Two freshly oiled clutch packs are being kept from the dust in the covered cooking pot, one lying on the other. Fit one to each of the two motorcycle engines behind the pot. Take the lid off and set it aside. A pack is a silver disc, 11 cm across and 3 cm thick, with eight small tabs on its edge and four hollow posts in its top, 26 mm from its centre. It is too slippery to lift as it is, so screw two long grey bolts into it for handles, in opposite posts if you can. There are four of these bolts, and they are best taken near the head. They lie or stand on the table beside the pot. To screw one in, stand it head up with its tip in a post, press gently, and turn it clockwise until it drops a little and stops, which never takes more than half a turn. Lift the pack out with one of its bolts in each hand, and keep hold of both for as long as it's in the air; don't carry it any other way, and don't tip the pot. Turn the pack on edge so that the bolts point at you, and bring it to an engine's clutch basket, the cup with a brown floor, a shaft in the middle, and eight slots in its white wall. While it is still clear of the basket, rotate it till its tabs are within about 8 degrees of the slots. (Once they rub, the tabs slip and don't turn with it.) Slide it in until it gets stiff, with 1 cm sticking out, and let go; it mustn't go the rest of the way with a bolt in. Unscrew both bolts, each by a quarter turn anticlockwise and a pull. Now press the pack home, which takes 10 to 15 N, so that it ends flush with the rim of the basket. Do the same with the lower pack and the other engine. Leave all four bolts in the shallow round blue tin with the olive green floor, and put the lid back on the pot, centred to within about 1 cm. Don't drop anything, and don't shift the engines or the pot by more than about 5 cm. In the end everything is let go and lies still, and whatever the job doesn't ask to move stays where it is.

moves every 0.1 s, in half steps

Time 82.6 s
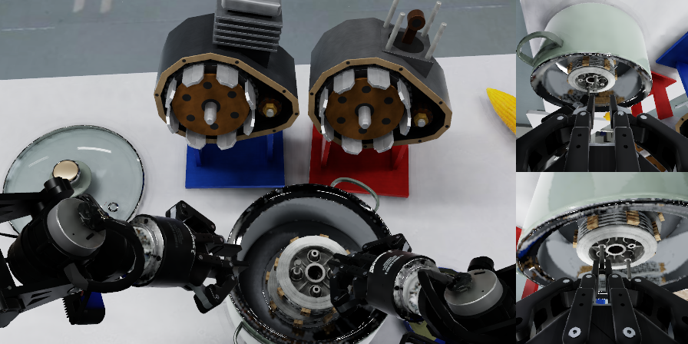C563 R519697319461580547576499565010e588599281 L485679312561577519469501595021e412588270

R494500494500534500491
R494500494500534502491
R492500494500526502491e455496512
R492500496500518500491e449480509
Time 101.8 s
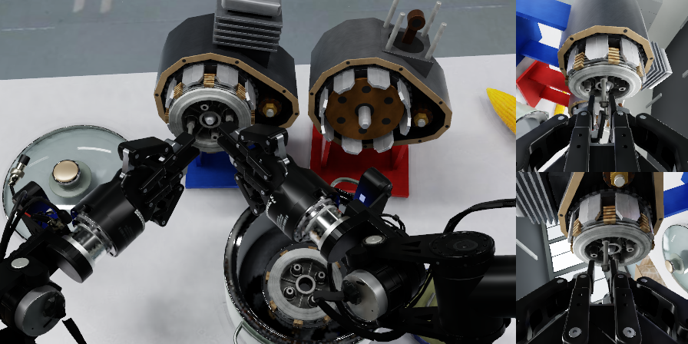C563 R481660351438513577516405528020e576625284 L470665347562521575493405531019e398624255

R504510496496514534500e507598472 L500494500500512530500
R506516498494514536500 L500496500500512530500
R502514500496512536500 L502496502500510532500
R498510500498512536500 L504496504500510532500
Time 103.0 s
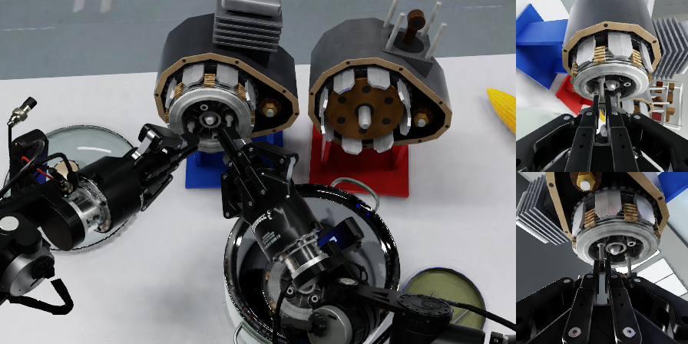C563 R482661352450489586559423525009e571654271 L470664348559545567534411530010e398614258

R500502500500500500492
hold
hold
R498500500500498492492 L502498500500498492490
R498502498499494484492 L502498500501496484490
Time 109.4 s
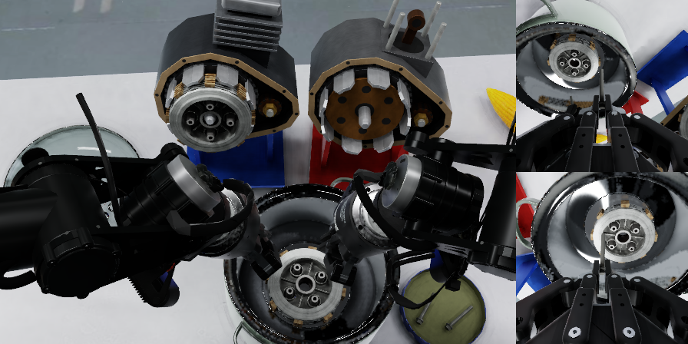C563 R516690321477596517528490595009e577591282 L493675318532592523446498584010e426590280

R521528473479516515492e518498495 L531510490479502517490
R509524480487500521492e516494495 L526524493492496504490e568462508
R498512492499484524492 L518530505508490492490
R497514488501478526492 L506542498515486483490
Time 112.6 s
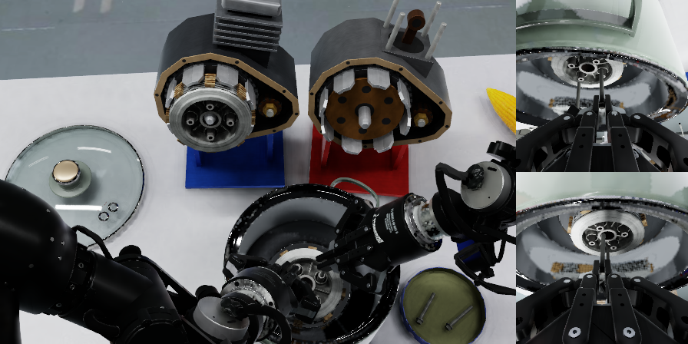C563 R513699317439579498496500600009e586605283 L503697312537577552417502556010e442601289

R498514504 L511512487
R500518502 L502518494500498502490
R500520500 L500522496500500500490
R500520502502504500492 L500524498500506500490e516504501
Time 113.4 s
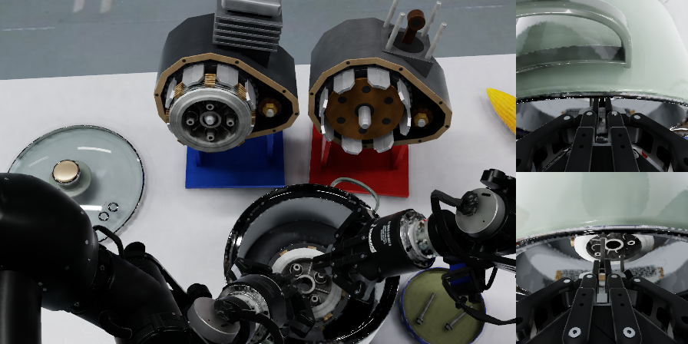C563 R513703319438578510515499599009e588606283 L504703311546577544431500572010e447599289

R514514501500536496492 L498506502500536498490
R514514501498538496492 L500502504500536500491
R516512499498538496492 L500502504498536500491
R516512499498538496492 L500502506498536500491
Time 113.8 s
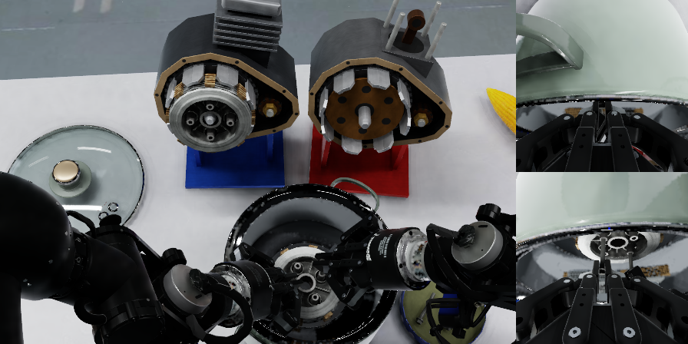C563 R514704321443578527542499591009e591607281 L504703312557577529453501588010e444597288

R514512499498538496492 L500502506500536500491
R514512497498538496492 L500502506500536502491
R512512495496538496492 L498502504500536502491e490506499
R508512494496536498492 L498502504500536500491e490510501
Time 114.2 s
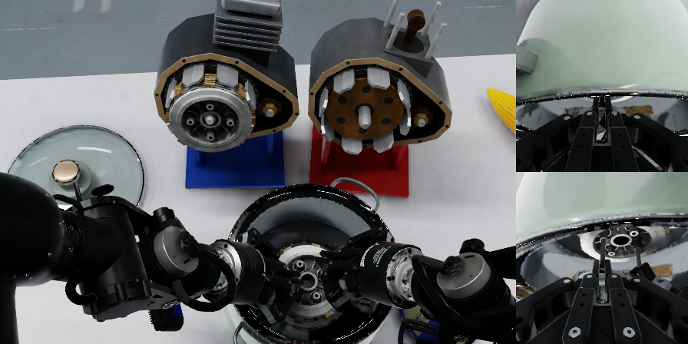C563 R515704322454578542566499575009e591609282 L504703313562577512479501598010e443597288

R506512492498536498492e492528504 L496502504500534500491
R506512492498536498492 L498502502500536500491
R507512490496536498492 L500502500500538500491
R505512490496536498492 L500502500500536500491
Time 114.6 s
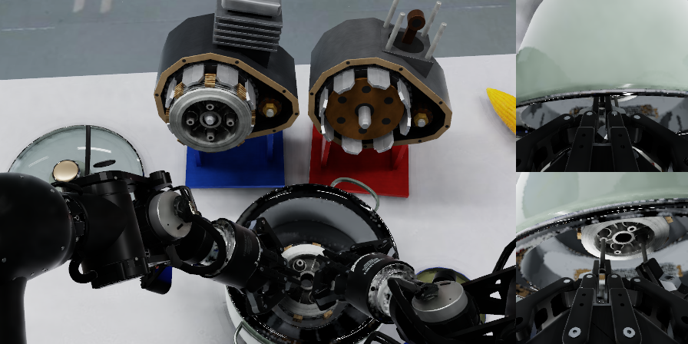C563 R516704323466578553584500554009e587613283 L504703314564577495507501600010e444600289

R503512490496528498492e429466520 L500502502500528500491
R503512490496518496492e429458516 L500502502500520500491
R503510490498506494492 L500502500500510500491e496512502
R503510488 Le492508500
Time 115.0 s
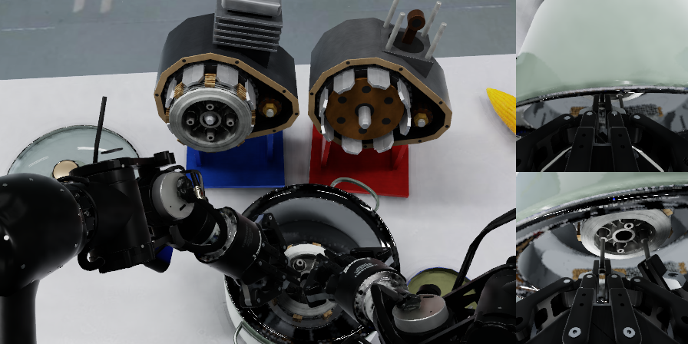C563 R517704323474578557590499543009e578608285 L504703314562577487519501598009e445602289

R503512488
R503512490
R505512490
R505512490
R505512490
R505512490
R505512490
R505512490
R505512490
R505512490
R505512490
R502508492496500498505
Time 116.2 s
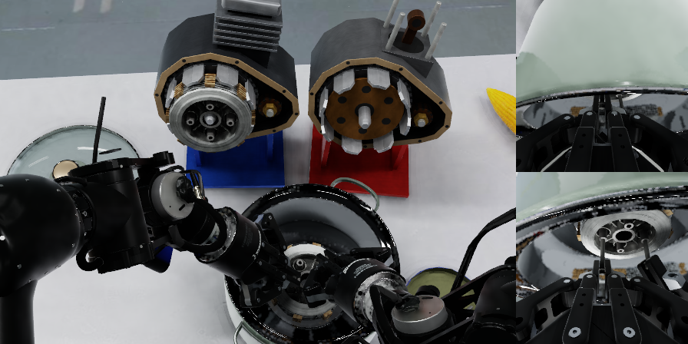C563 R517704323474578557590499543009e577608286 L504703314562577487519501598009e445602289

R502506494
R500504496498500498500
R500500498
R500502498500500500514e488486501
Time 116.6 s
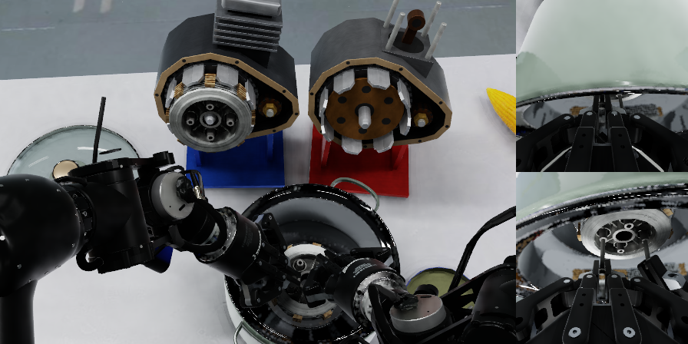C563 R517704323475578557591499542011e577607286 L504703314562577487519501598009e445602289

R500502498500500500512e488488501
R496498500500498500507
R496496502
hold
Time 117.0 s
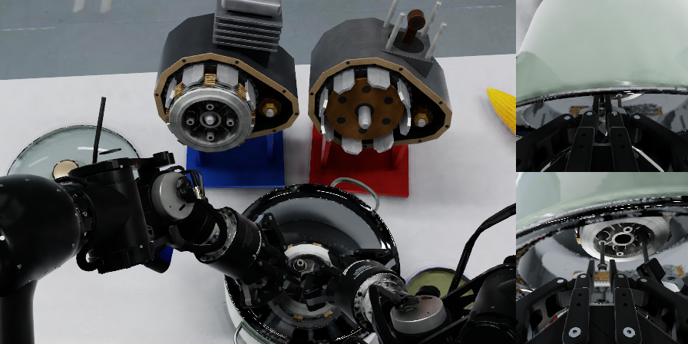C563 R517704322474579556590499543020e576606286 L504703314563577487519501598009e445602289

R498496502
R500498502
hold
R500500500500492500500
R500500498500482500500
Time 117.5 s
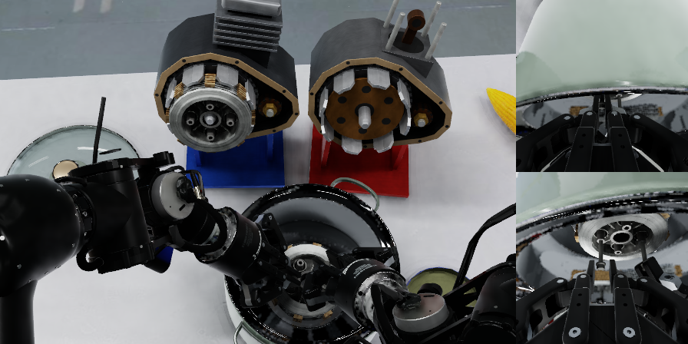C563 R516704322472578555588499547020e577605285 L504703314563577487519501598009e445602289

R504498498500472500500
R504496496498466500500
R506496498498464498500
R506496504500464498500
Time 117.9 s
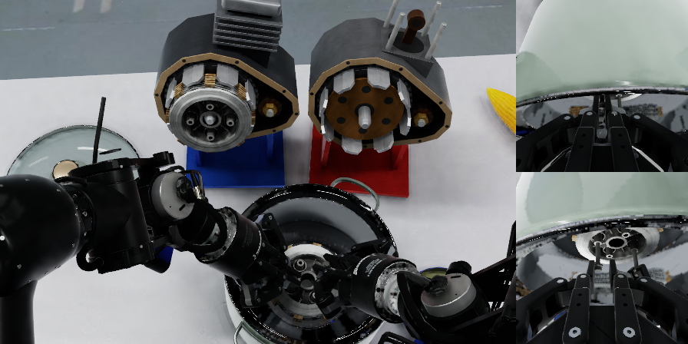C563 R515704320460579546575500566020e581602284 L504703314563577487519501598009e445602289

R506496506502464500500
R506496506502464500500
R506498506500464498500
R504498506500464498500
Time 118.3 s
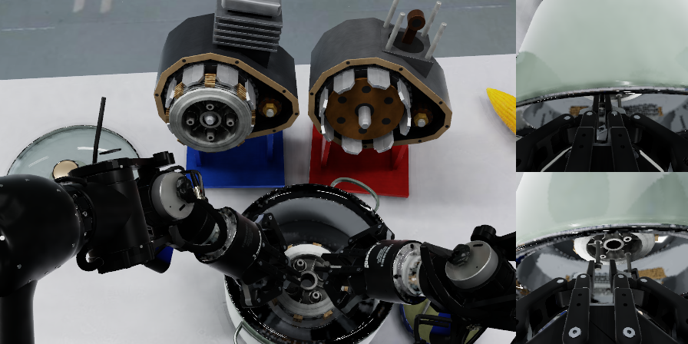C563 R515704320448579531550500586020e583599283 L504703314563577487519501598009e445602289

R504498506502464500500
R504500506502464500500
R502502506500464500500
R500504502500462500500
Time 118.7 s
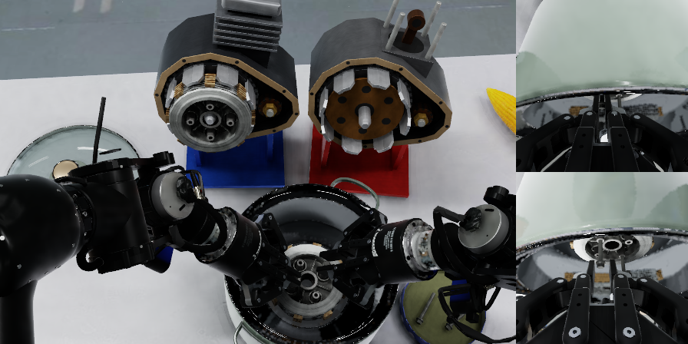C563 R515703320441579517528500596020e583599283 L504703314563577487519501598009e445602289

R498506502500462500500
R498508502500462500500
R498506502500470500500
R500506500500480498500
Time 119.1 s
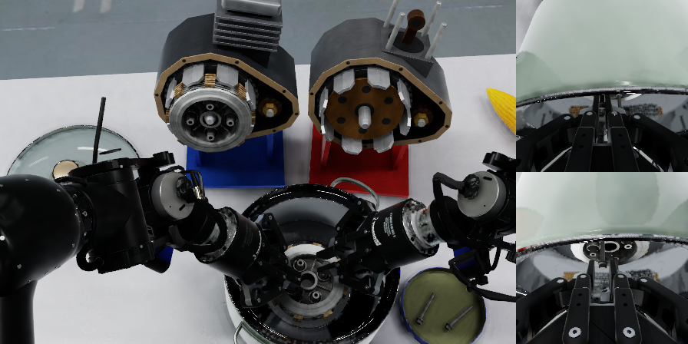C563 R514704319439579500500500600020e579604285 L504703314563577487519501598009e445602289

R500506500500490498495
R500504500500496500495e504510500
R500502498500498500491e508506498
R502502500500502500492
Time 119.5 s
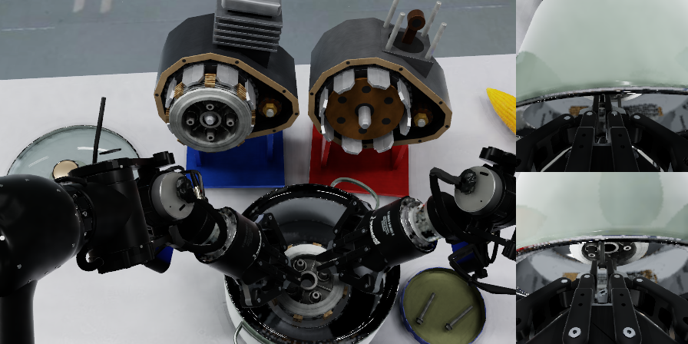C563 R514704319439579498497499600012e579605285 L504703314563577487519501598009e445602289

R502502500500502500494
R502502498500500500495
R502502498500500500495
R500502498500500500495
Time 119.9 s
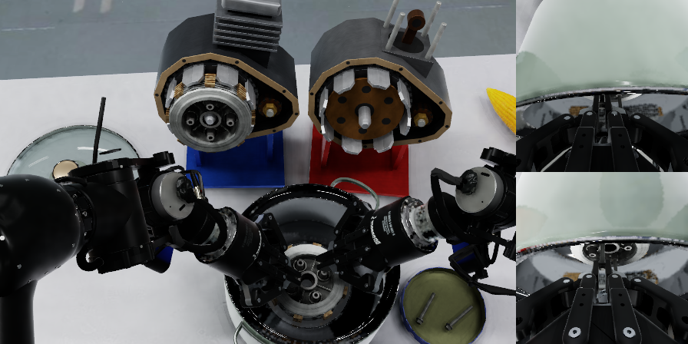C563 R514704319439579499497499600010e579605285 L504703314563577487519501598009e445602289

R500502498500500500505
hold
R502504500500506500500
R502504500500514500500
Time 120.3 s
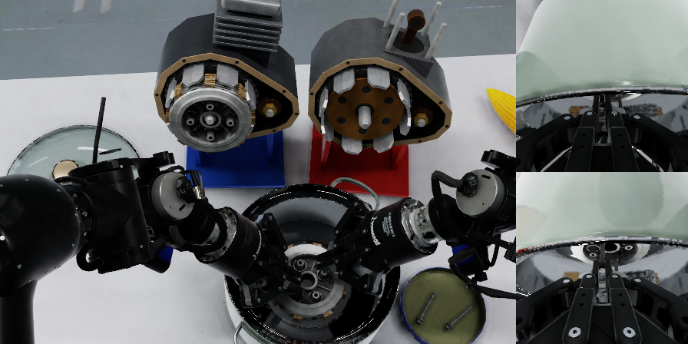C563 R514704319438579501500499600010e580605285 L504703314563577487519501598009e445602289

R506508498498524498500
R508512498498532498500
R510512497500534498500
R512512497500536496500
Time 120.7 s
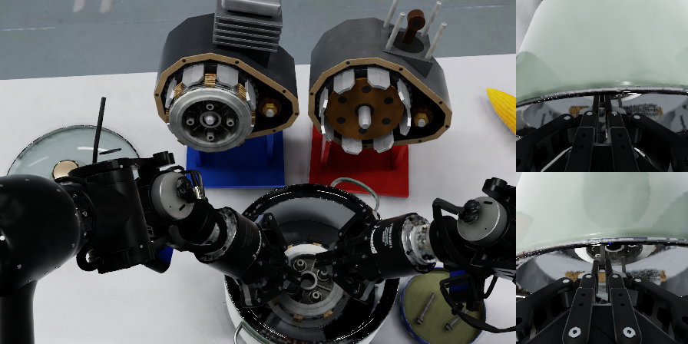C563 R514704320439578516523499597010e583603284 L504703314563577487519501598009e445602289

R512512497498536496500
R510510495496534496500
R510510495496534496500
R508508492498534496500
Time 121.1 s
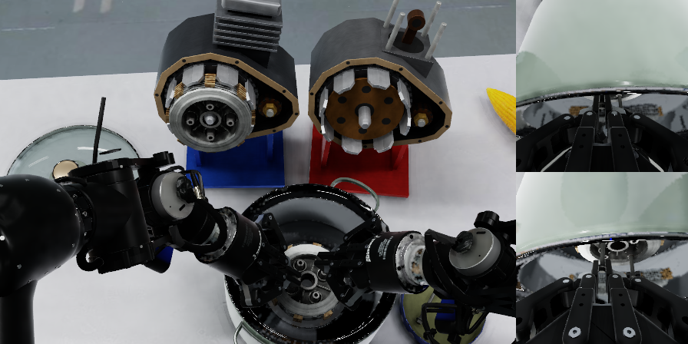C563 R514705322446578530548499588010e585602283 L504703314563577487519501598009e445602289

R508508492498534498500e512516499
R508508492498534498500e510520501
R506510492496536500500
R504508492496536498500
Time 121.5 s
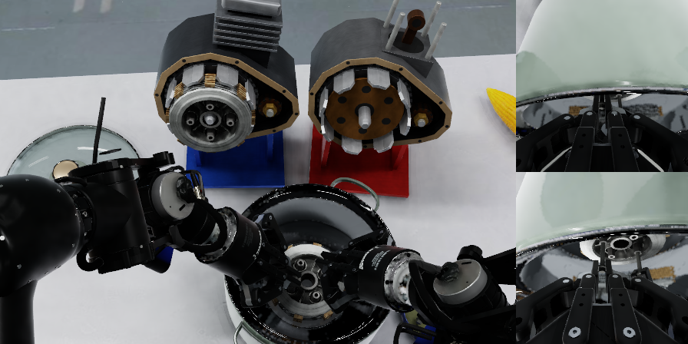C563 R516705322456578544569499572010e586605283 L504703314563577487519501598009e445602289

R504508492498534498500
R503508490498532498500
R502508492496526500500
R500508492496518500500
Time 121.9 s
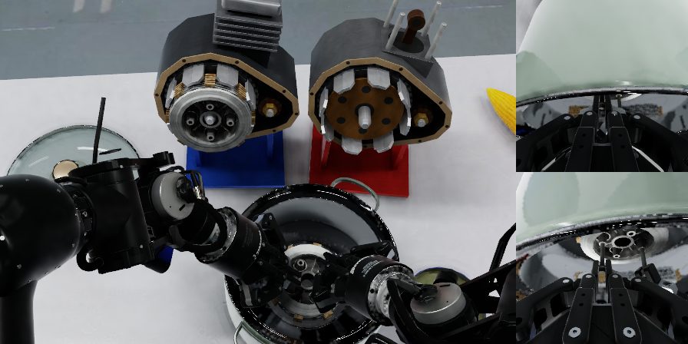C563 R516705322466579552583499556010e583608284 L504703314563577487519501598009e445602289

R500508492498508500500e476492505
R500508492e480488503
R502506492
R502506492
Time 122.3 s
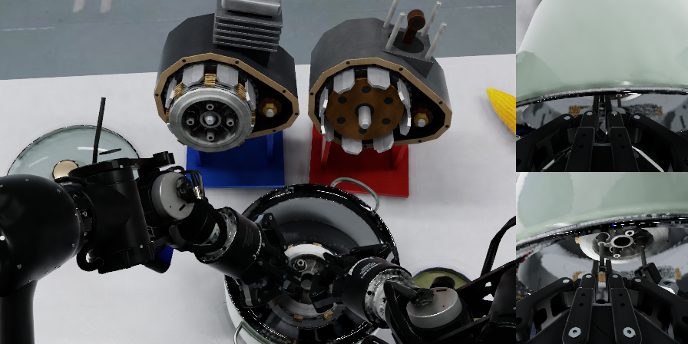C563 R516705322467578553584499554010e580607285 L504703314563577487519501598009e445602289

R502508492
R502508492
R502506492
R502506492
R502508492
R502508492
R502506492
R502506492
R502508492
R502506494 L500500500500500500514
R502504496 L500500500500500500511
R500502496 L500500500500500500508
R500500498500500500500e484486501 L504496502
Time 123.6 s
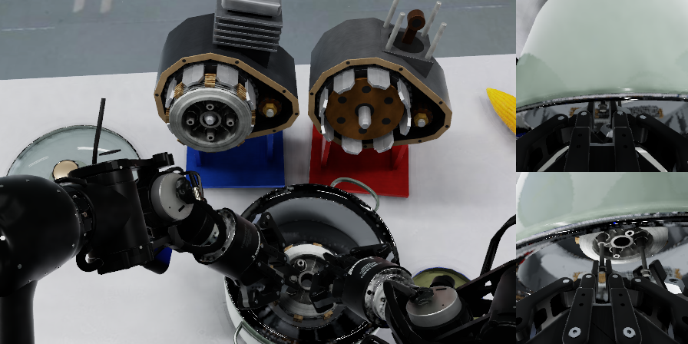C563 R516705322467578553584499554010e580606285 L504704314562577487519502598020e444602289

R500500498500500500514e482484503 L504496502502494500500
R500500498500500498510 L504496502502486500500
R498498500500500500506 L502494500500476498500
R498498502 L500492502500468498500
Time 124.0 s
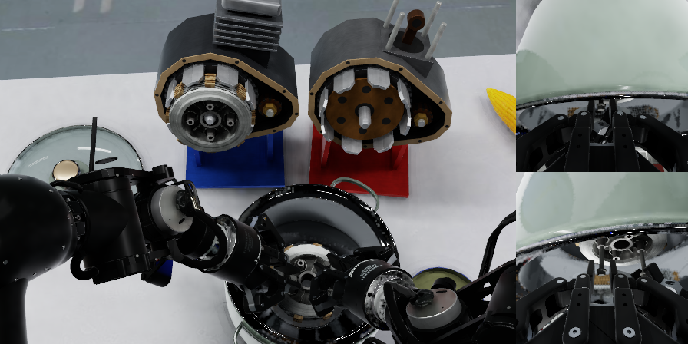C563 R517706321467579552584499554020e578605285 L504704314563577496505500600020e443601289

R498498502500494500500 L500492500498466500500
R498496502500486500500 L500490500498464500500e470492492
R502496506502476500500 L500492500500464498500e470496492
R504494506502470500500 L500494498500464496500
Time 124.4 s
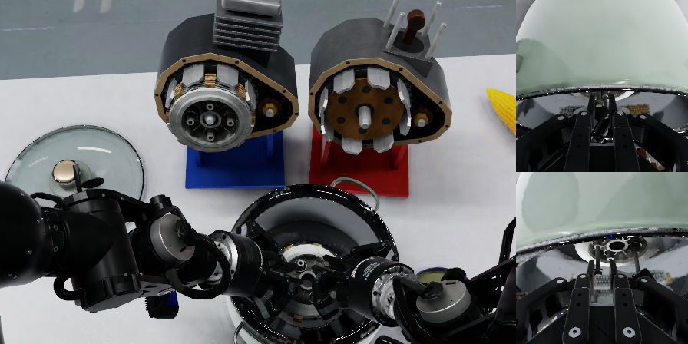C563 R515705320460579546575499566020e580603284 L504702314562577513479500598020e439599287

R506494506500468500500 L500498496498466500500
R506494506500468500500 L502498498498466500500
R506494506502468500500 L502496498500466498500
R504494506502468498500 L500498494500466498500
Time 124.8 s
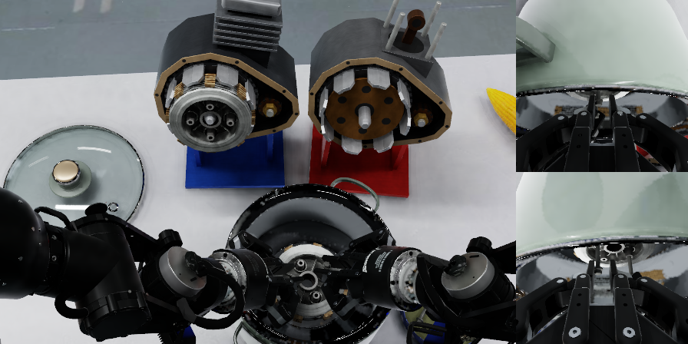C563 R515705319449579534556500583020e583600283 L503702314557577529454500589020e438599287

R504494506500466498500 L502500496498464498500
R502494508500466500500 L504502496498466498500
R502498508502468500500 L504502496500466500500
R502500508502468500500 L504502496498466500500
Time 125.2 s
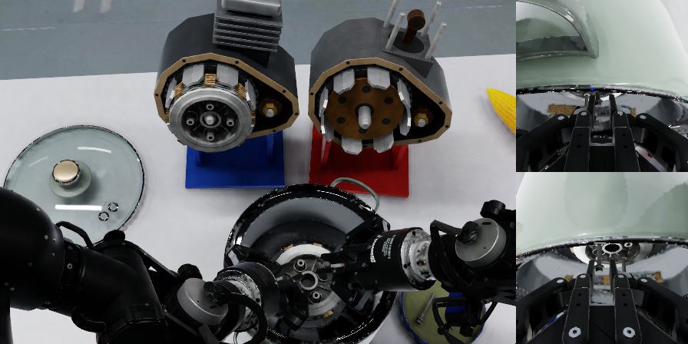C563 R515704319443579522536500593020e583599283 L503702314548577542434500575020e439602288

R500502504500466500500 L506502496498466498500
R500502504502466500500 L506502498500466498500
R498504504502466500500 L506504496500476500500
R498504504500466500500 L506504494498482500500e538496504
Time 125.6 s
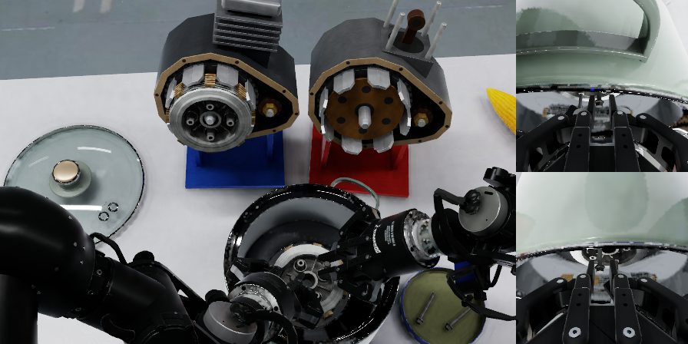C563 R515705318439579505507500600020e580602284 L504703313536577552418501557020e444606289

R498504504500474500500 L504500498498490498500e532486502
R498504504500482500500 L504496502
R498502500500492500495 L500498504502500500495
R500502502502498500495 L500500502500500500495
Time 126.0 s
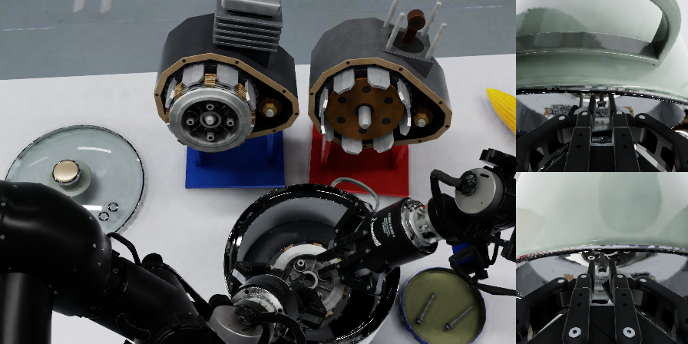C563 R514705319439579498496499600017e578605285 L504703312536577553416501555017e448605290

R500500500500500500491 L500498502500500500491
R500500502500500500492 L500498502502500500492
R500500502500500500493 L500498502502500500494
R500500502500500500495 L500500500500500500495
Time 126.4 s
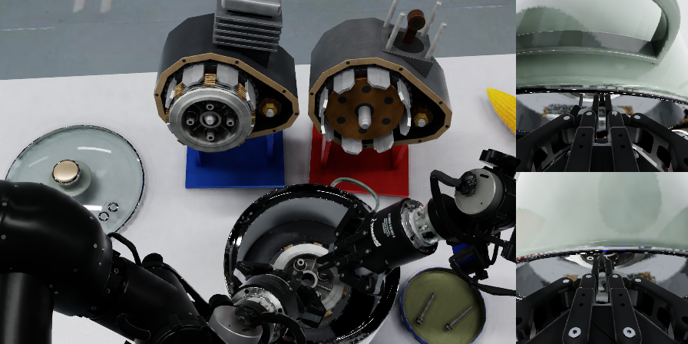C563 R514705319439579498496500600010e578605285 L504703313536577553416501555010e448605290

R500500500500500500495 L500500500500500500495
R500500500500500500495 L500500500500500500495
R500500502500500500505 L500500500500500500505
hold
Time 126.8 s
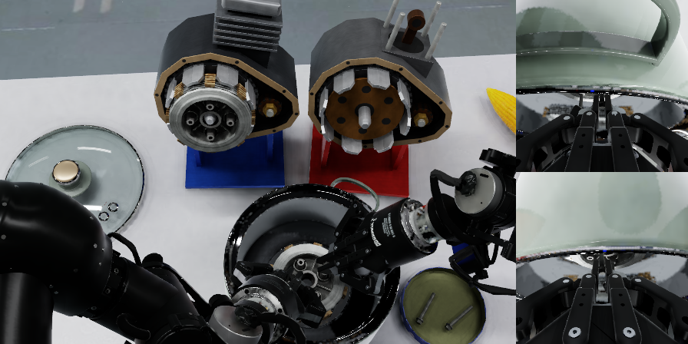C563 R514705319439579498496500600010e578605285 L504703313536577553416501555010e448605290

R500500502500510500500 L500500500500510500500
R500500502500520500500 L500500498500520500500
R502500500500528500500e528490492 L500500500500528500500
R502502498500536500500e532490492 L500502500500536500500e488474495
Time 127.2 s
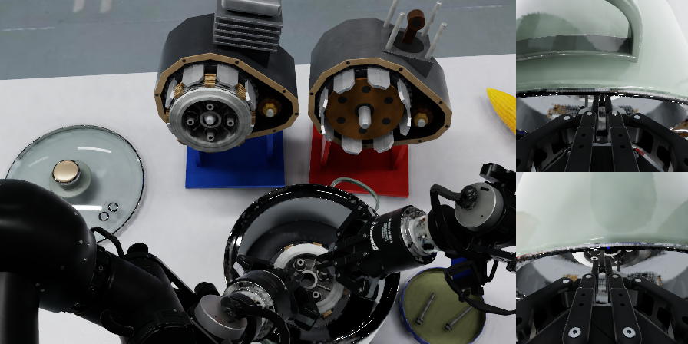C563 R514705320439579506509499600010e580603284 L505703313542577548425501566010e446603289

R504502498500540500500 L500502500500538500500e488476495
R504500498500538498500 L498500498500538502500
R504500498498538500500 L498500498498538502500
R502500496498538500500 L498500500500538500500
